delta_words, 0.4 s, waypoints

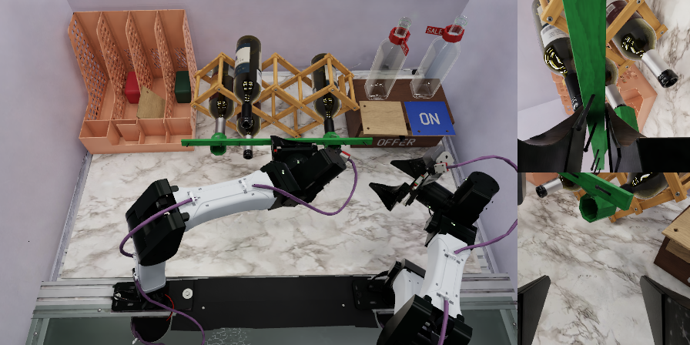R 310 749 417, -70 6 71, 71 0 70, 85. L 47 721 492, -5 36 93, 1 93 -37, 16. Camera 941, 0 87 49, 100 0 0

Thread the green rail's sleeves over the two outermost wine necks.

R open 1 L left 2 near 1 tipaway 0 close 16
